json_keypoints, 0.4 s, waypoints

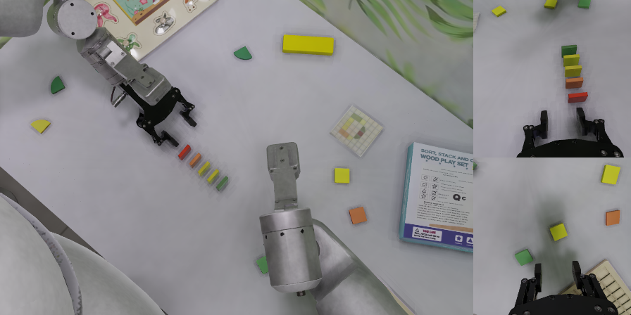R 276 -123 87, 14 -4 -99, 74 -66 13, 41. L 315 156 23, -1 -78 -63, -100 2 0, 39. Camera 166 -95 1004, 17 14 -98, 63 -77 0
{"right": {"points": [259.0, -118.8, 205.7, 254.0, -102.9, 83.0, 298.7, -143.3, 91.0]}, "left": {"points": [316.3, 249.1, 97.8, 285.3, 156.2, 22.5, 344.8, 155.3, 22.6]}}

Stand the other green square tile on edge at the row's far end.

{"right": {"points": [246.5, -70.0, 168.3, 210.4, -87.3, 51.4, 263.7, -114.0, 54.1]}, "left": {"points": [316.0, 249.2, 97.8, 285.0, 156.4, 22.3, 344.6, 155.5, 22.4]}}
